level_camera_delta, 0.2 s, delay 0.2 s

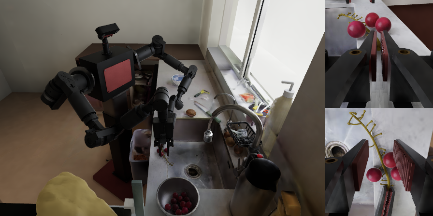R 9 771 710, 3 100 0, -100 3 3, 31. L -1 808 810, -20 28 -94, -98 0 21, 5. Camera 824, 0 57 82, 100 0 0

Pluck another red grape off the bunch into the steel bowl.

R481509526501495504503 L500500500500500500495
